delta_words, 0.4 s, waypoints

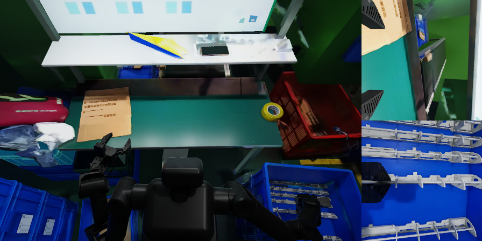R 777 1394 130, 26 96 -13, -9 -11 -99, 5. L -339 1024 507, 27 29 92, 96 2 -29, 108. Camera 1182, 0 86 51, 100 0 0

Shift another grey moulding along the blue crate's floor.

R right 1 down 16 away 23 tipaway 0 close 5
